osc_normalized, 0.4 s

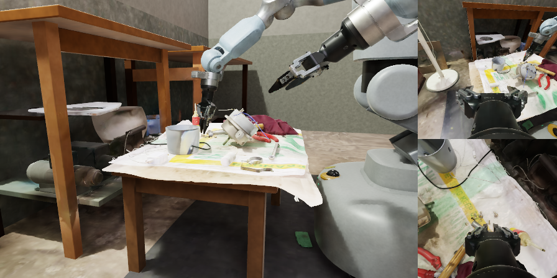R 629 -134 18, 10 17 -98, 86 -50 0, 17. L 291 324 204, 77 -23 -59, -27 -96 3, 104. Camera 237 983 230, 31 -93 -20, -95 -31 -1

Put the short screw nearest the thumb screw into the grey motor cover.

[0.002, 0.005, -0.019, 0.000, 0.000, 0.000, 0.67, 0.000, 0.000, 0.000, 0.000, 0.000, 0.000, -1.00]
